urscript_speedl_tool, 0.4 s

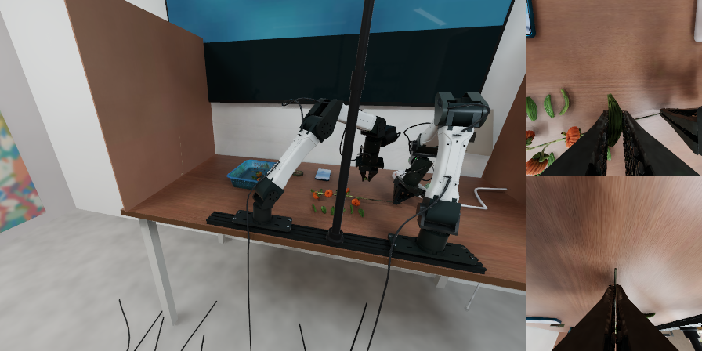R 553 438 778, -31 95 4, -16 -1 -99, 1. L 446 363 851, 15 96 25, 94 -6 -35, 19. Camera 459, 0 38 92, 100 0 0

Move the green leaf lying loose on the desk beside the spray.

speedl(in_tool([0.000, 0.000, 0.000, 0.00, 0.00, 0.00]), a=5) # right
rq_move(254) # right
speedl(in_tool([-0.031, 0.008, 0.098, 0.01, 0.08, 0.05]), a=5) # left
rq_move(211) # left
